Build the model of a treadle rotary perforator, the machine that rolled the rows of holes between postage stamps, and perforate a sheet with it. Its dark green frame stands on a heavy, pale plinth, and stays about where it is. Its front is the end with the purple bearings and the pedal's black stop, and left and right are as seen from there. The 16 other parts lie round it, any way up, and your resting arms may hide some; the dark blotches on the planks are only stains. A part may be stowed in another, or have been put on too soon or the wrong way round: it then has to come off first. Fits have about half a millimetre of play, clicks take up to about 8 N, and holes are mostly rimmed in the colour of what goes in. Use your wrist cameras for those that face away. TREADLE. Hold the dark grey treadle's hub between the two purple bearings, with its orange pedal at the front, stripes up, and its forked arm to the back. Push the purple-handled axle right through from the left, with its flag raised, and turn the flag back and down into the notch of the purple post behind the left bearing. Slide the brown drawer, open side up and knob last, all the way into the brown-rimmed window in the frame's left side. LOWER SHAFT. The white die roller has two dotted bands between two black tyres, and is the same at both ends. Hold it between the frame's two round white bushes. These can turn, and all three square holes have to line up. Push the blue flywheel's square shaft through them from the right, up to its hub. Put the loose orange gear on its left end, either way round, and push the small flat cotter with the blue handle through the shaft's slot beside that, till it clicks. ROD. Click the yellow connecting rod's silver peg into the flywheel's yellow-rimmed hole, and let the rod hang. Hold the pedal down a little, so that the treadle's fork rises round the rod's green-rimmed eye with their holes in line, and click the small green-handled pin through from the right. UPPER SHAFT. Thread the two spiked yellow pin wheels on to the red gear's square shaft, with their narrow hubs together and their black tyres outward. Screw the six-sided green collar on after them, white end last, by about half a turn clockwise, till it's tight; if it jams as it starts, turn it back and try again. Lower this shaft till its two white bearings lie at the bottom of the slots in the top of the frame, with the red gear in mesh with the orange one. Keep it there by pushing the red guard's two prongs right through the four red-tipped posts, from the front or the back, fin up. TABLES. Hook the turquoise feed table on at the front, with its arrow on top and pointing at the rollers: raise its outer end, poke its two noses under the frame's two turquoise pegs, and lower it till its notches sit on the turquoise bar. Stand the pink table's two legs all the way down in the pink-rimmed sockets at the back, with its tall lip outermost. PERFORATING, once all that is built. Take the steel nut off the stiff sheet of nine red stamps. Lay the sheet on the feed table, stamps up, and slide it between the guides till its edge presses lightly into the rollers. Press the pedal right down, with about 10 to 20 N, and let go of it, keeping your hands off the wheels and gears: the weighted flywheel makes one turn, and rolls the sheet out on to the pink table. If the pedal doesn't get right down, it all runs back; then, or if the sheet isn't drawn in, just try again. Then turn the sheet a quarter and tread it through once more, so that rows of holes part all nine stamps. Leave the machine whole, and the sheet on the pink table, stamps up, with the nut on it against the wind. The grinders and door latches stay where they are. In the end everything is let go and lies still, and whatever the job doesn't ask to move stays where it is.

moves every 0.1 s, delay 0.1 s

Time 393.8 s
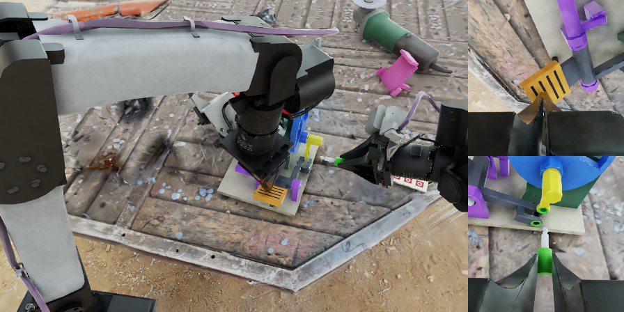C551 R540632347415527545540476589014 L503619327485598512569502573000

R494500499
R495500499
R495500498
R495500498
R497500498
